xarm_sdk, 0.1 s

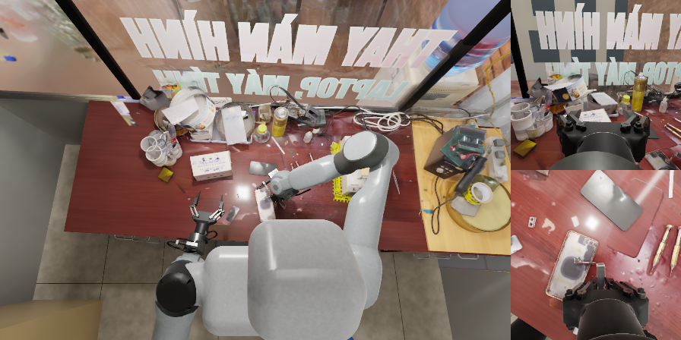R 324 -81 37, 1 -1 -100, 56 -83 1, 18. L 300 205 243, 96 -15 -25, -15 -99 2, 89. Camera 64 28 1342, 29 0 -96, 0 -100 0
right.set_servo_cartesian([324.0, -81.1, 36.5, 179.5, 0.0, 34.2])
right.set_gripper_position(170)
left.set_servo_cartesian([299.6, 204.9, 243.4, 176.3, -75.7, -5.2])
left.set_gripper_position(850)

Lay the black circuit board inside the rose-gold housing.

right.set_servo_cartesian([322.2, -60.5, 36.4, 180.3, 0.1, 28.9])
right.set_gripper_position(130)
